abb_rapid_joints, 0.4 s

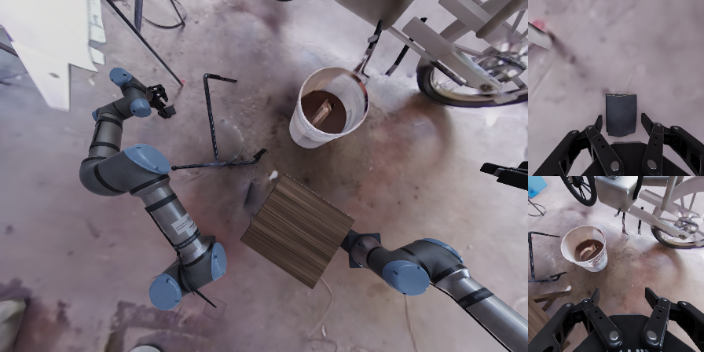R joints -72 -55 -112 -78 81 17, 378 -483 607, 46 -1 -89, -1 -100 0, 88. L joints -65 -166 -41 -62 90 91, 837 657 12, 0 -1 -100, -92 -39 1, 78. Camera 364 79 941, 4 -2 -100, -4 -100 2
T_ROB_R: MoveAbsJ [-71.7,-54.5,-112.0,-77.5,81.2,16.6], vmax, fine, tool0;
T_ROB_R: g_MoveTo 87.6;
T_ROB_L: MoveAbsJ [-65.4,-166.1,-41.5,-62.5,89.8,91.0], vmax, fine, tool0;
T_ROB_L: g_MoveTo 78.4;

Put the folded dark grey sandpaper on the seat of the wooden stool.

T_ROB_L: MoveAbsJ [-65.4,-166.6,-41.3,-62.1,89.8,90.9], vmax, fine, tool0;
T_ROB_L: g_MoveTo 77.6;
